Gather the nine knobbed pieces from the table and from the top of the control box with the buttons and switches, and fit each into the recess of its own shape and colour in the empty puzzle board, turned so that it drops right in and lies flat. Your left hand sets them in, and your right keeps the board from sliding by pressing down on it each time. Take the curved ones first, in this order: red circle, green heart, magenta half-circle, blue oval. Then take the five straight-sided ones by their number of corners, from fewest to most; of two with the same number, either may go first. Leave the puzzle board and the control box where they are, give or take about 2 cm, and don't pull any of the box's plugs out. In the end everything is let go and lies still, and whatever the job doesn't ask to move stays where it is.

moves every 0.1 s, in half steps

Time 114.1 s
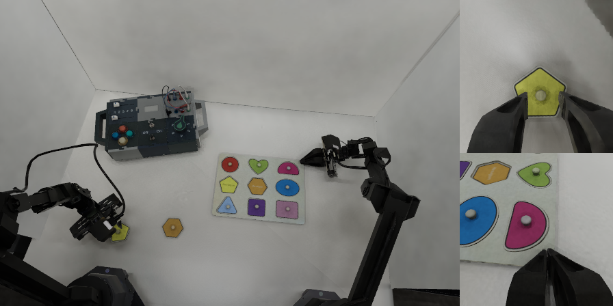C564 R569732353416554502503502600000 L414726292524594477429501429030

L502528498494500497500
L505528490494500497500
L503526488494500497500
L503524484494500499500
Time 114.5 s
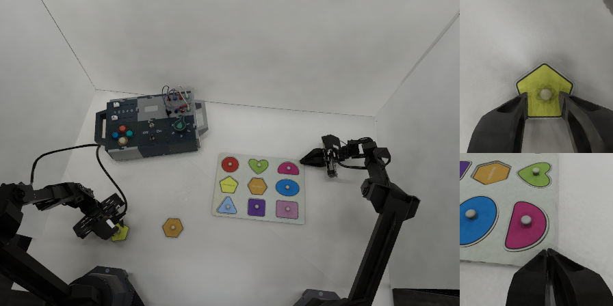C564 R569732353416554502503502600000 L414730293524594477430501429030

L505522484
L505514484
L504508482494502497500
L504504482494502497500
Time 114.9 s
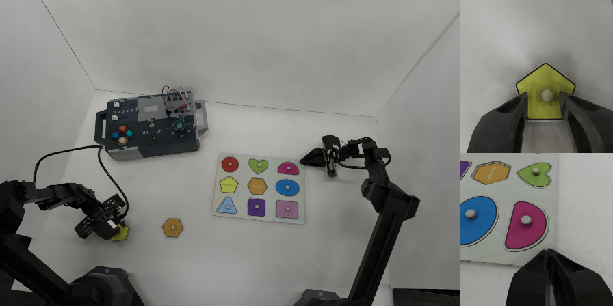C564 R569732353416554502503502600000 L414732293524594477430500429030

L502504482494502497500
L502504482494500497500
L502504482494500497500
L505504484494500497500
L504504482494502497500
L504504482494500497500
L502504482494500497500
L502504482494500497500
L502504482494502497500
L503504484494502497500
L500504474494500499500
L495502466494500499500
L497502464494500497500
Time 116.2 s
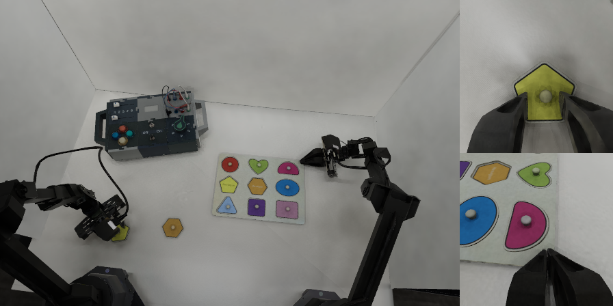C564 R569732353416554502503502600000 L414732293524594477429501430030

L497502466496500496500
L506502475496500496500
L513500485494498497500
L513500487494500497500
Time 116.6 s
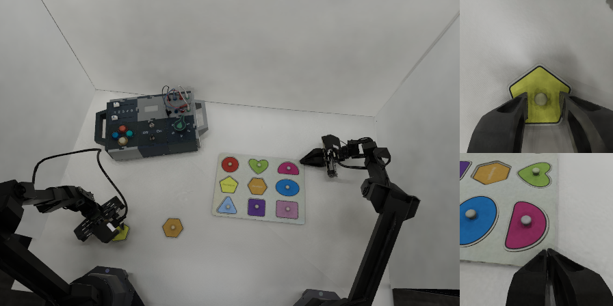C564 R569732353416554502503502600000 L414733292524594477429501429030

L511500483494500499500
L506500481494500499500
L505500484494500499500
L503500484
